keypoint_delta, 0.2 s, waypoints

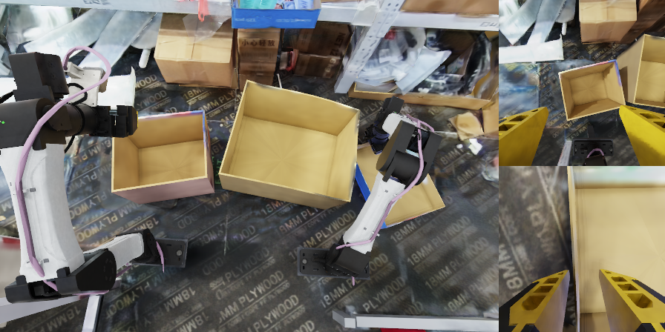R 503 990 407, 30 95 7, 30 -3 -95, 39. L -305 566 290, 2 87 49, 100 0 -5, 94. Camera 1042, 2 95 30, 100 -2 0

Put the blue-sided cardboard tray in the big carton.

R506500507503496512506499504 L500500500
